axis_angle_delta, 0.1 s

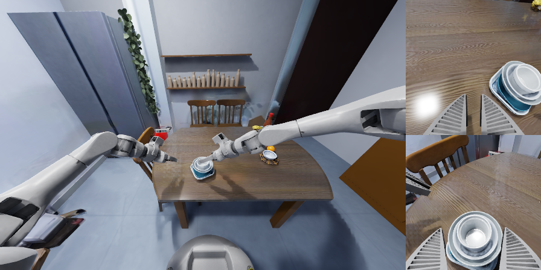R 575 4 166, 45 54 -71, 71 -70 -8, 102. L 581 223 140, 50 -38 -78, -35 -91 22, 24. Base. Camera 51 27 689, 83 0 -56, -1 -100 -2

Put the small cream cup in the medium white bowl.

done
